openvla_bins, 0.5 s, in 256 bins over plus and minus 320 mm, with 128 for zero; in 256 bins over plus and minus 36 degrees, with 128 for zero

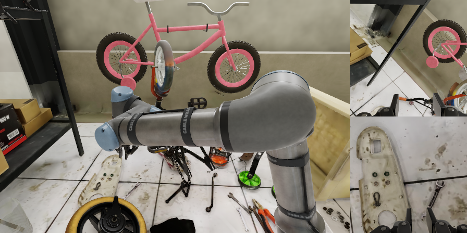R -227 173 792, -14 82 56, 97 22 -7, 23. L -384 -260 445, -18 12 98, 69 -69 21, 48. Camera 705, 0 -89 -45

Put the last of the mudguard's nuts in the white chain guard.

157 114 110 123 148 133 67 128 128 128 128 128 128 140
